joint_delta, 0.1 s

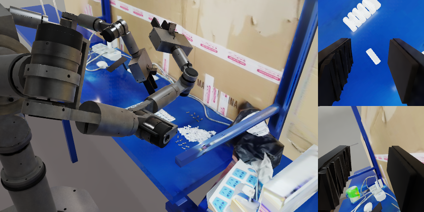R joints 150 -98 -73 -35 108 61 -80, 563 49 316, 23 93 30, 93 -12 -36, 38. L joints 17 87 -27 -64 -54 69 -32, 517 34 44, 30 -26 -92, -70 -71 -3, 37. Camera -76 -838 647, 49 68 -55, 81 -58 0

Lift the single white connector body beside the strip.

R500500500500500500500501 L479495491560393480746501
